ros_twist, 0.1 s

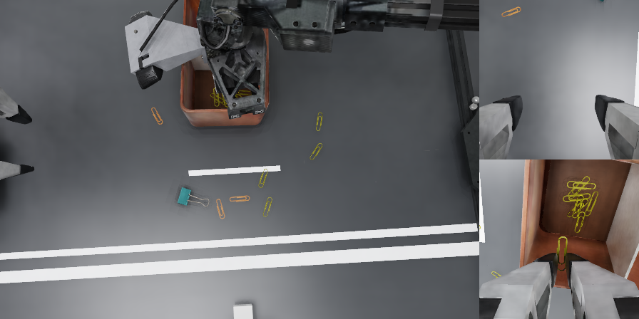R 110 -8 124, 1 -2 -100, 99 14 0, 6. L 18 257 184, 3 -51 -86, -100 -8 1, 56. Camera -130 6 714, 21 -2 -98, -6 -100 1

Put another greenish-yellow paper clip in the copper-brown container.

right_twist: {linear: {x: 0.020, y: 0.016, z: -0.155}, angular: {x: 0.03, y: 0.00, z: 0.12}}
right_gripper: {position: 0.000}
left_twist: {linear: {x: 0.000, y: 0.000, z: 0.000}, angular: {x: 0.00, y: 0.00, z: 0.00}}
left_gripper: {position: 0.057}
